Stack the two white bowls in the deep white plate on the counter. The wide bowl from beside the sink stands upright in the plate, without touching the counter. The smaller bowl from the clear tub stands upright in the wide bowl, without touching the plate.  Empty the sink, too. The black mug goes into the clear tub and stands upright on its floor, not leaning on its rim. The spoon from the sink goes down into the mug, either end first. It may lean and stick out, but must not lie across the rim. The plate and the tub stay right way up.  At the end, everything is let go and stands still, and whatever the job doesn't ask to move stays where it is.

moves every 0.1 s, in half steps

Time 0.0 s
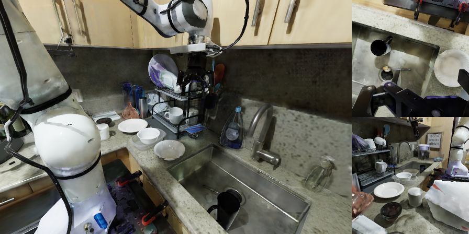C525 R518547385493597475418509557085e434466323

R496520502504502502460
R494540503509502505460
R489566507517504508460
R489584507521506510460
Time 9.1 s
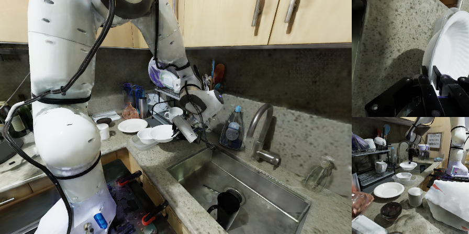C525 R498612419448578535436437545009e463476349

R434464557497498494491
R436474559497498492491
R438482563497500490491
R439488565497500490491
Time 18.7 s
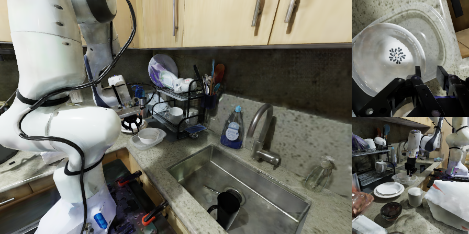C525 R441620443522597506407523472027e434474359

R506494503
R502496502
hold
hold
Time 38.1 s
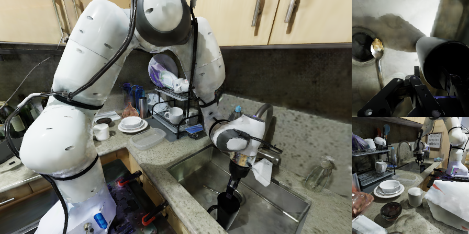C525 R561642351491599493439489421031e488491347

R512556497
R514544501499498494500
R514528502499498494500
R514516502501498494500
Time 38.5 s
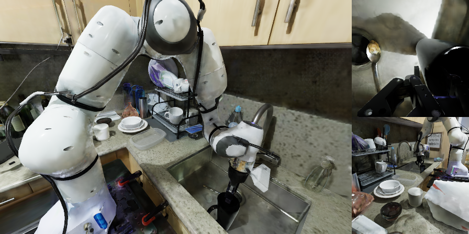C525 R561648351491599492440488421031e492494348

R514510502501498494500
R512508501501500494500
R512508501501500494470
R510506501501500494470
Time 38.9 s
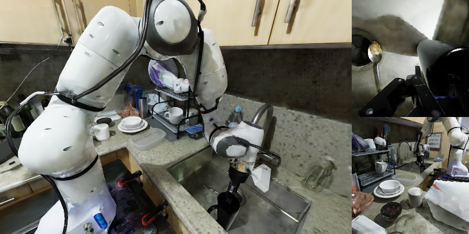C525 R562648351492599492440489421023e492495348

R506506501501500494473
R502506500500500496482
R498488500500500498490
R496472498500500500493
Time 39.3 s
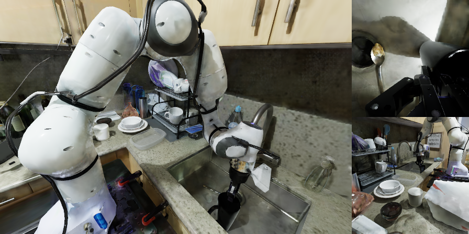C525 R563648351494600492440490421008e492495348

R496452498500500500493
R496434498500500500493
R496434498
R492440497
R483452494
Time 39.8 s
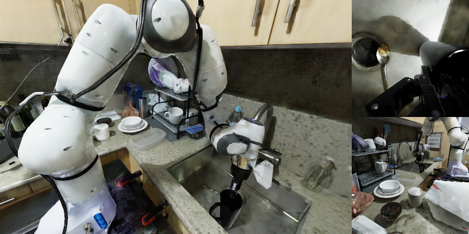C525 R565644352496600494440492421008e491493347

R479460490
R479464490496500504493
R485466492
R491474495
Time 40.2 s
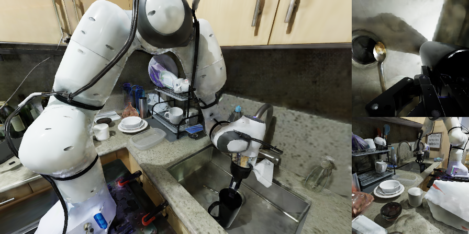C525 R563641351494600493440491421008e489491346

R494484501
R498494502
hold
R502506500
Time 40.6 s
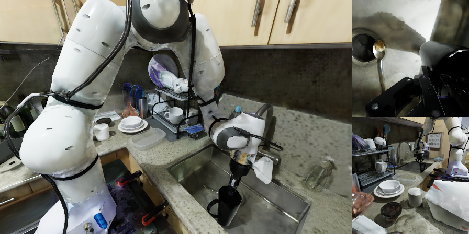C525 R562639351494600492440490421008e487489346

R504506500
R506506499
R506506499
R506506499
R506506499
R506506499
R506506499
R505488508504504498493
R506470515508510495493
